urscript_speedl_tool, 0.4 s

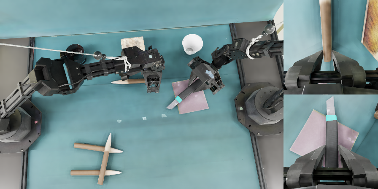R 189 935 300, -50 79 -35, -62 -4 79, 26. L 27 947 338, -4 100 0, -4 0 100, 16. Camera 965, -1 96 28, 100 1 0

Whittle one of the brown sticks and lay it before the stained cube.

speedl(in_tool([-0.011, 0.000, 0.015, -0.01, 0.00, 0.00]), a=5) # right
rq_move(255) # right
speedl(in_tool([0.001, 0.001, 0.017, 0.00, 0.00, 0.00]), a=5) # left
rq_move(255) # left
